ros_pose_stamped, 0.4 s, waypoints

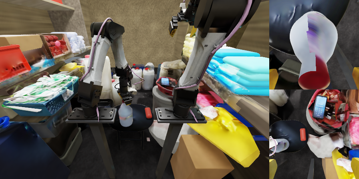R 275 -247 1086, 51 0 -86, -2 -100 -1, 94. L 266 85 646, 0 1 -100, -87 -49 0, 94. Camera -320 2 1114, 85 1 -53, 1 -100 0
right_pose: {position: {x: 0.2754, y: -0.2472, z: 1.0855}, orientation: {x: -0.965, y: 0.010, z: -0.262, w: 0.003}}
right_gripper: {position: 0.0944}
left_pose: {position: {x: 0.2659, y: 0.0852, z: 0.6461}, orientation: {x: -0.863, y: 0.505, z: 0.003, w: 0.002}}
left_gripper: {position: 0.0944}

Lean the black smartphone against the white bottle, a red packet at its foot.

left_pose: {position: {x: 0.2659, y: 0.0849, z: 0.6460}, orientation: {x: -0.867, y: 0.498, z: 0.000, w: 0.000}}
left_gripper: {position: 0.0359}
